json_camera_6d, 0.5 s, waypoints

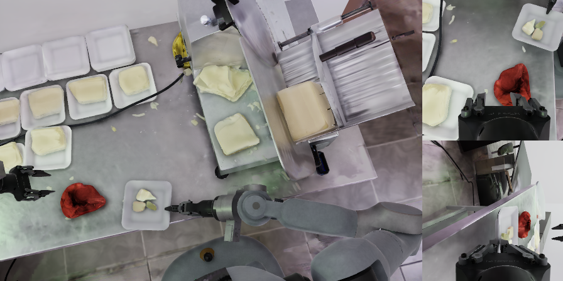R -130 208 1143, -85 11 52, -53 -26 -81, 6. L -462 123 1088, 41 11 91, 34 90 -26, 48. Camera 1202, 0 -28 -96
{"right": {"position": [-0.130, 0.208, 1.143], "rotation": [-0.044, 0.960, -0.276, -0.527, -0.256, -0.810], "gripper": 0.006}, "left": {"position": [-0.462, 0.123, 1.088], "rotation": [0.845, -0.417, -0.334, 0.342, 0.903, -0.261], "gripper": 0.048}}

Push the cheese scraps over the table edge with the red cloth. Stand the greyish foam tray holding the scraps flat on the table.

{"right": {"position": [-0.134, 0.164, 1.176], "rotation": [-0.239, 0.933, -0.268, -0.513, -0.356, -0.781], "gripper": 0.004}, "left": {"position": [-0.462, 0.123, 1.088], "rotation": [0.846, -0.417, -0.334, 0.343, 0.903, -0.259], "gripper": 0.050}}
